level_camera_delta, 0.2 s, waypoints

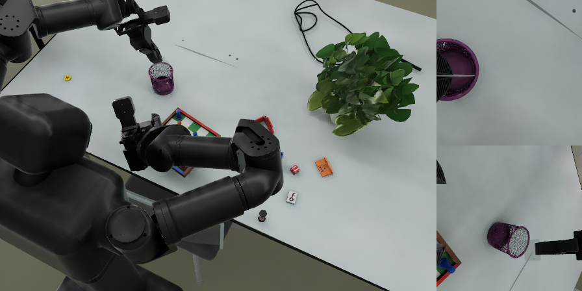R -225 1034 703, -9 60 80, 96 -16 23, 61. L -207 1072 987, 34 94 3, 7 0 -100, 1. Camera 1236, 0 86 51, 100 0 0

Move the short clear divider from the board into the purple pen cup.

R500500500500500500501 L499511501500500500499
